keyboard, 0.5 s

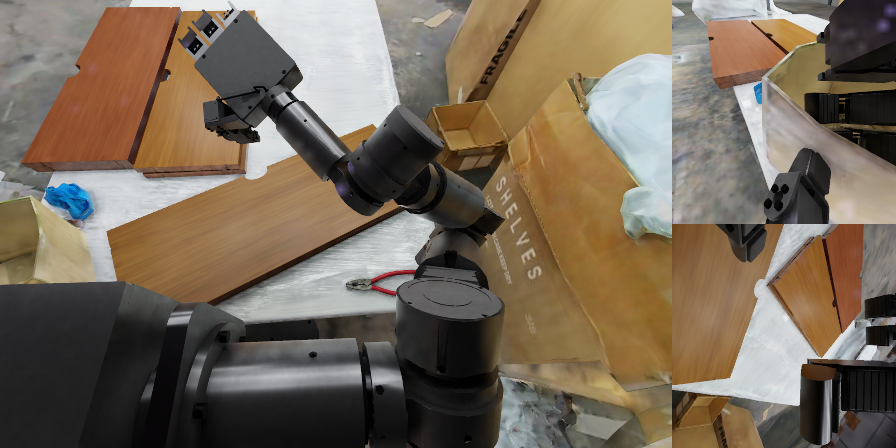R -146 328 398, -12 89 43, 21 45 -87, 121, tips -61 -29 152, -100 -165 147, -76 -187 143, -6 -90 62. L -815 579 170, -16 85 51, 96 1 29, 0, tips -57 99 110, -55 107 107, -23 105 98, -11 105 32. Camera 758, 2 90 44, 100 -2 0

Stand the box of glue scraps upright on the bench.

R> z3 L> a8 s12 e1 j1
